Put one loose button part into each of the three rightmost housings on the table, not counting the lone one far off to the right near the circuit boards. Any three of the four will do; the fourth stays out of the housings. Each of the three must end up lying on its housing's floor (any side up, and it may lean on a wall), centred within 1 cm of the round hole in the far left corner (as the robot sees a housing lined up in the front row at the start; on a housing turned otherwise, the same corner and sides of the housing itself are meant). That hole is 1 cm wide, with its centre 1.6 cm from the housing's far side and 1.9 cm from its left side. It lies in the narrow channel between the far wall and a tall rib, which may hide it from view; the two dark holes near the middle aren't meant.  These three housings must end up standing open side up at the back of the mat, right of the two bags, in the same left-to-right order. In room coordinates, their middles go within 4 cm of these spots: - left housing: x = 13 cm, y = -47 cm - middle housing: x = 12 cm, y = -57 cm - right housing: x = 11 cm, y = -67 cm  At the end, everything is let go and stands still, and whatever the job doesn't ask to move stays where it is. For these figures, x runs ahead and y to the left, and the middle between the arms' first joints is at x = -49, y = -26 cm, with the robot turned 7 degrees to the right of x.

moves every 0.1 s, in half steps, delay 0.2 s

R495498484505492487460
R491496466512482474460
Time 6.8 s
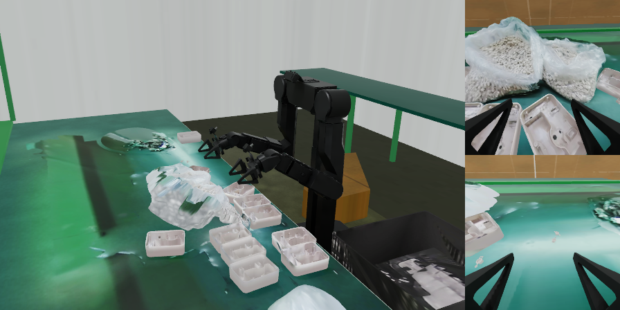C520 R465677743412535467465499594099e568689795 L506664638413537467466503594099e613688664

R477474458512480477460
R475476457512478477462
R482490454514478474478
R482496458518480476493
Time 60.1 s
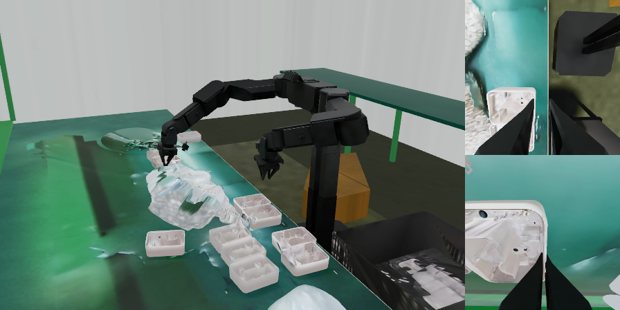C520 R425684716485598490549499413002e484599765 L538665637491597524593500537025e603589594

R488500505502504501525
R491500504502504501525
R491500504501504503518
R496502500
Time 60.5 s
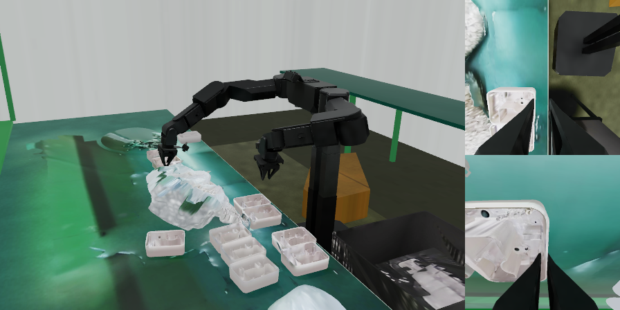C520 R424684717485598491547499412023e484600765 L538665637491597524593500537025e603589594

hold
hold
hold
hold
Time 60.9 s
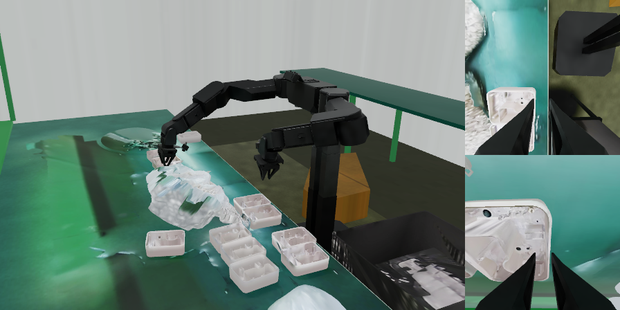C520 R424684717485598491547500412025e484600765 L538665637491597524593500537025e603589594

hold
R499488497
R498478499
R498452499
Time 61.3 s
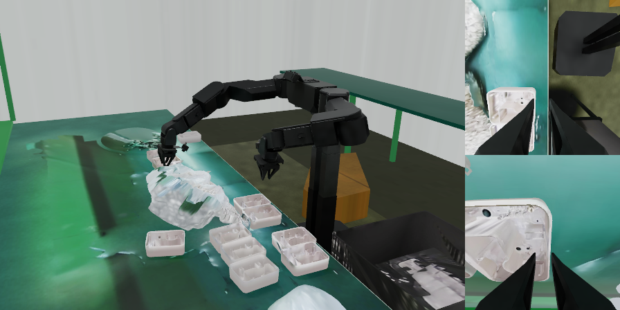C520 R424684717484598492546500411025e484599765 L538665637491597524593500537025e603589594

R498430499e497462530
R497440496e497470526
R499472497
R505496503
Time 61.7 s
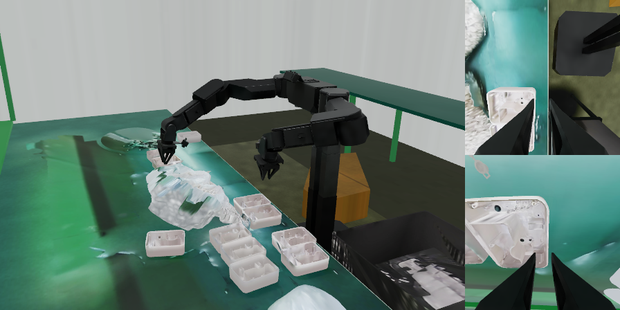C520 R423675716483598492546501411025e484596766 L538665637491597524593500537025e603589594

R505500503
R505500503
R504500505
R504500505
R503500504
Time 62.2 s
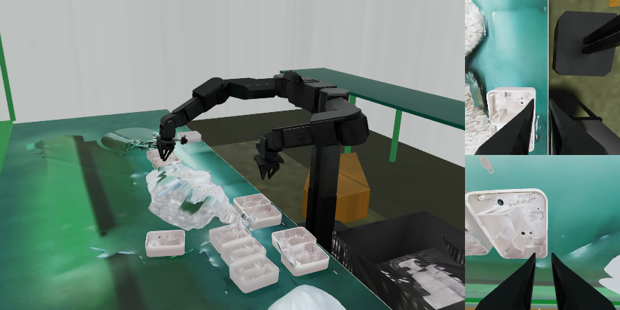C520 R423675716483598492546500411025e484595767 L538665637491597524593500537025e603589594

hold
hold
hold
hold
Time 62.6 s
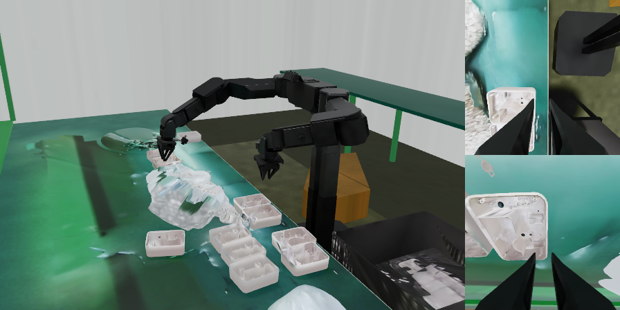C520 R424675717484598491546500411025e484595769 L538665637491597524593500537025e603589594

R524502497501500498500 L498516478495500497500
R551504494503500495500 L497532455491500495500
R567504486503494495500 L494542444489498494500
R567498482502494496500 L498548444489498492500
R570500483503496495500 L504546472495498493500
R568502487503496495500 L502542496
